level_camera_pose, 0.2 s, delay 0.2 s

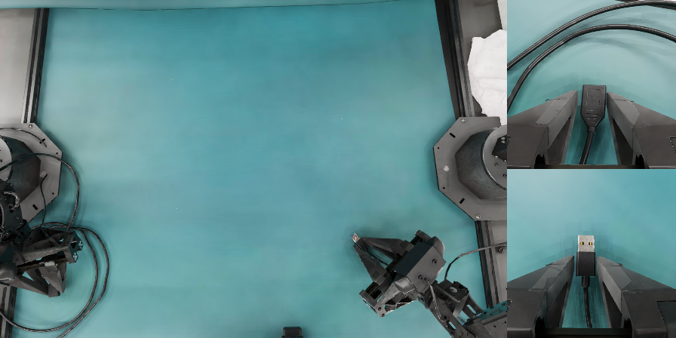R 205 647 -16, -53 65 55, 73 1 69, 13. L -362 648 -87, 15 65 -75, -98 0 -20, 16. Camera 676, 0 98 20, 100 0 0
R551662246447565555573501569013 L409662228515565425402500480016

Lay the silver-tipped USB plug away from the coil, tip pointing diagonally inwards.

R551665246448564556573500568000 L410665228514564424402499481000
